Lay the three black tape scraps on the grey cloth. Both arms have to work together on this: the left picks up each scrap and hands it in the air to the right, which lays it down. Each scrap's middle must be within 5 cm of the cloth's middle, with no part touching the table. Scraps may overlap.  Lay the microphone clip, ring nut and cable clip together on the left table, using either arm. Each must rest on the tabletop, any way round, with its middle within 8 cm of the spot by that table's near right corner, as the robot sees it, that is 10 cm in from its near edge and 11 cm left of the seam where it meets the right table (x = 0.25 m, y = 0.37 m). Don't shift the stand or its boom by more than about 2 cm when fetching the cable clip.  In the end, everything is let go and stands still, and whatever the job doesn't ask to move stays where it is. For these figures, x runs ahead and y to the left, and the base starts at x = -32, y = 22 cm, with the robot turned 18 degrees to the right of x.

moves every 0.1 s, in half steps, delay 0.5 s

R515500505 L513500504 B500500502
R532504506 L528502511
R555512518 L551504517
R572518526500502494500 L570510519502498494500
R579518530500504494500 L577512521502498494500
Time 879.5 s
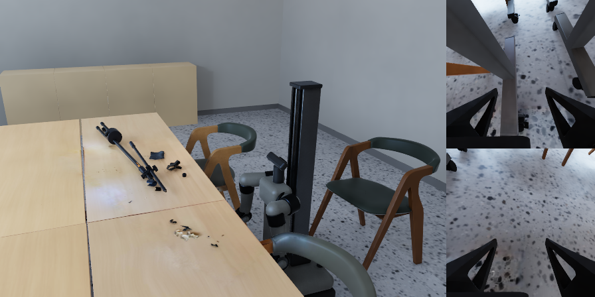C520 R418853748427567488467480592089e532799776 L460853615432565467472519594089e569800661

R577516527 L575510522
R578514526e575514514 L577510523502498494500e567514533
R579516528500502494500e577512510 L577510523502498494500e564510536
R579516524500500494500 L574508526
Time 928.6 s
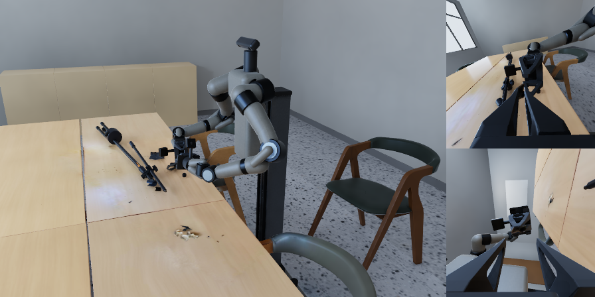C520 R452666679517489402502599489056e505640765 L451664674459505591590517539011e546630597

R496498505
R499496504
R499496504
R499496502
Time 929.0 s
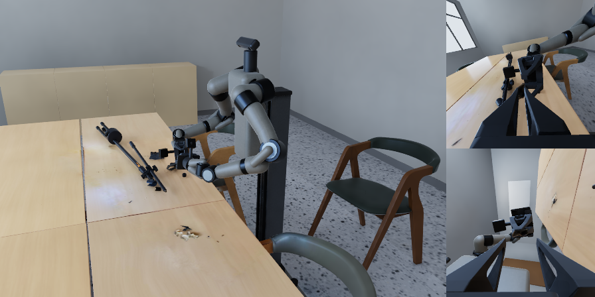C520 R453665676517485403504599486056e504640765 L451664674459505591590517539011e546630597

R499496502
R499494504
R499494504
R499496502
R499496502
R499496502
R499496502
R499496502
R499496502
R499494502
R499496502
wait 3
R501498496
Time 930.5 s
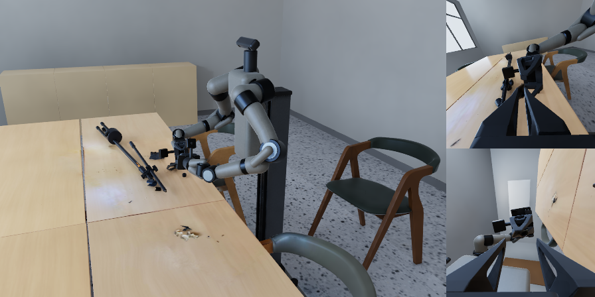C520 R452665676517486403505599486056e504639766 L451664674460505591591516539011e546630597

R501496490
R501496485
R501492484
R502490480
R501492485e493494502
R501492485e491494503
R502494488
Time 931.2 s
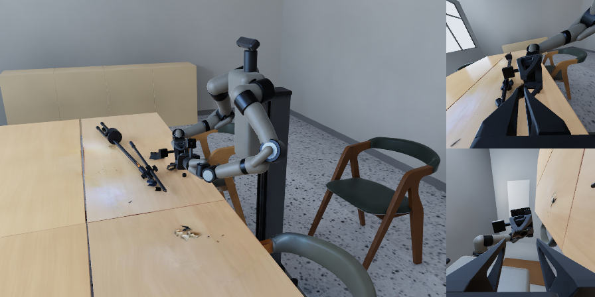C520 R452665676517487402505599487056e504639766 L451664674460505591591516539011e546630597

R501496492502500501495
R502496494500498500495
R501496496500500500492
R501496496498500499492
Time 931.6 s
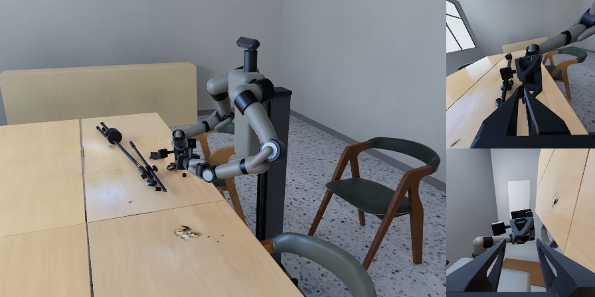C520 R452664673516486402504599486056e503640765 L451664674460505591591516539011e546630597

R501498498500500500492
R501498498499500502492
R503498499500500500492
R503498499498498499492
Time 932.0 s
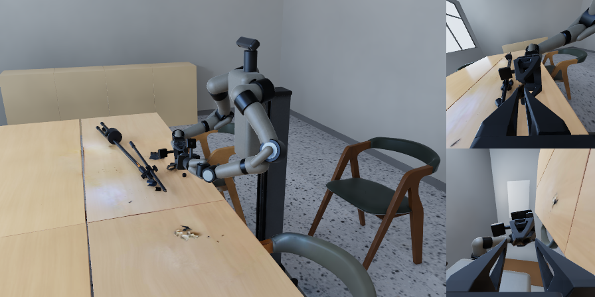C520 R452664672517487402504599487050e502639765 L451664674460505591591516539011e546630597

R503496497498498499492
R503496499498500499492
R501498498500500500492
R503498499500500500492
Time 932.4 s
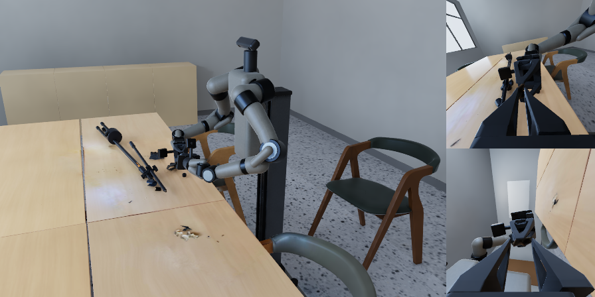C520 R452664672517487402504599487038e502639765 L451664674460505591591516539011e546630597

R503496499498500499492
R503496497498498499495
R503496497498498499495
R501496498500500500506
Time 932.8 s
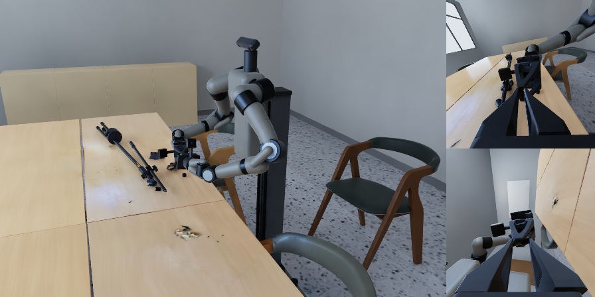C520 R452664672517487402504599487030e502639765 L452664674460504591591517539011e546630597

R501496498
R503498499
R503496497
R503496497
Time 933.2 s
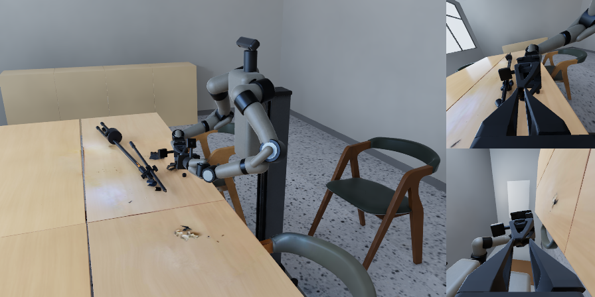C520 R452664672517487402504599487028e502639765 L452664674460504591591517539011e546630597

R503496497
R503496497
R503496497
R503496497
R503496499
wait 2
R501496498
R501496498
hold
R500498500498500499508 L498498499500502500516
L498498499500502500516
L500498500500500500511
L499494502
L499494502
L498494499
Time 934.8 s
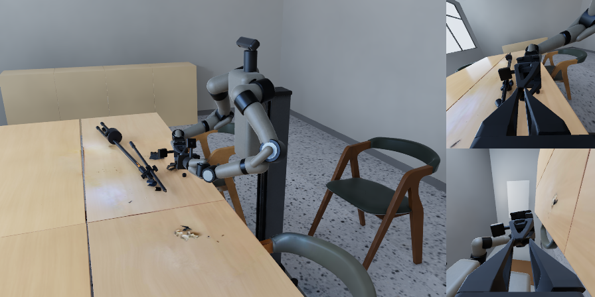C520 R452664672517487402504599487028e502639765 L452664674460504592591517539013e546630597

L498494499
R498502514 L504494487
R494506530502500501500 L509494473
R489510551509500505500 L513500454493496496530
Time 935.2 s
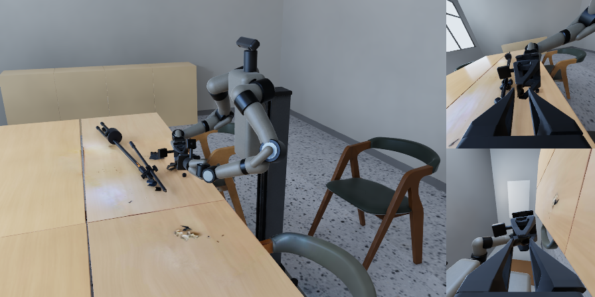C520 R452664672517486402504599487029e502639765 L452665674460505592591516538026e546630597

R484516566514500509500 L514506439486494491530
R483516570519502513500 L510512432482490486517
R482516568522502516500 L502516429477486480500
R482516568524502516500 L499514428473486479500
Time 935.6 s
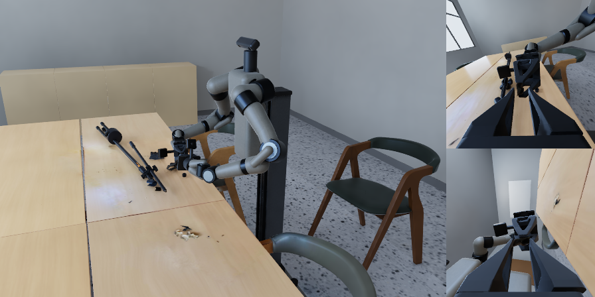C520 R452663673517485403504599485029e502639766 L452665673460505592591516538026e547628596

R482516568524502516500 L500514429473486480500
R482514568524502516500 L500516430473486480500
R482516568524502516500 L502516431475486479500
R482516568524502516500 L501514433475486479500
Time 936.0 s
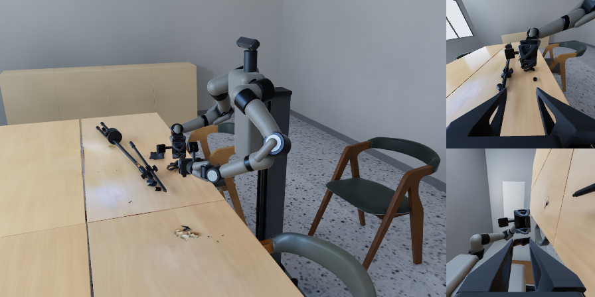C520 R448666684516493401498600493029e502635771 L456668664458516589591512540054e549621590

R482516566524502516500 L503516434475486479500
R482516566524502516500 L504516436475488479500
R482516566524502516500 L502516435475488479500
R480516567524502516500 L502514437475486481500
